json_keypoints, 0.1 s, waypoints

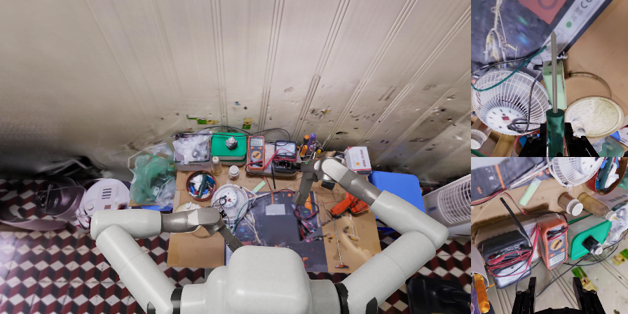R 496 -160 285, 42 41 -81, 10 86 49, 49. L 309 131 152, 20 0 -98, -60 79 -12, 23. Camera 34 53 1361, 43 -1 -90, -3 -100 -1
{"right": {"points": [445.9, -209.5, 382.2, 492.5, -189.9, 268.0, 499.6, -130.2, 302.0]}, "left": {"points": [285.2, 130.8, 269.7, 295.8, 147.6, 149.4, 321.7, 113.5, 154.7]}}

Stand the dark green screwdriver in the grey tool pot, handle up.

{"right": {"points": [447.6, -206.9, 377.7, 493.8, -187.8, 263.2, 501.0, -127.1, 297.7]}, "left": {"points": [319.1, 61.5, 292.7, 363.9, 67.2, 181.1, 368.3, 47.8, 183.7]}}
